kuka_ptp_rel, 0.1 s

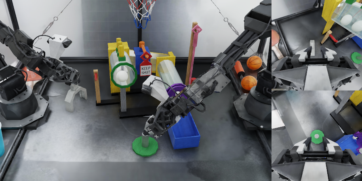R joints 34 15 17 -45 47 90, -163 -26 96, 25 53 -81, 89 -45 -2, 45. L joints -31 -30 61 48 69 -116, 45 252 142, 60 -36 -72, -46 -88 5, 36. Camera -830 7 729, 81 1 -59, 1 -100 0

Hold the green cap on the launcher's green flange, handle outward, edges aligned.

L: PTP_REL {A1 0.09, A2 0.00, A3 -0.02, A4 -0.06, A5 -0.07, A6 0.05}
L: GRIP(36.3)
